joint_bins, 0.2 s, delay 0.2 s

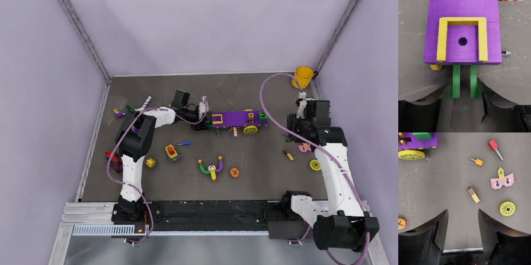R joints -3 59 58 -52 0 0, 250 -320 186, 60 -4 -80, -5 -100 1, 44. L joints -23 122 77 -6 51 44, 400 8 30, 4 -87 -49, -100 -6 1, 31. Camera -162 12 954, 49 4 -87, 0 -100 -4

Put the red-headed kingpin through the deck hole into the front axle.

128 128 128 128 128 128 128 128 128 128 128 128 128 0
